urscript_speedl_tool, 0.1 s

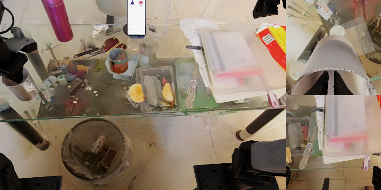R 301 250 382, -1 88 48, 100 -1 5, 94. L -345 484 361, -1 100 1, 94 1 -33, 9. Camera 558, 4 84 54, 100 -5 0

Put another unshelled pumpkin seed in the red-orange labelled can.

speedl(in_tool([0.000, 0.000, 0.000, 0.00, 0.00, 0.00]), a=5) # right
rq_move(0) # right
speedl(in_tool([0.022, 0.083, -0.113, 0.04, 0.05, -0.03]), a=5) # left
rq_move(230) # left
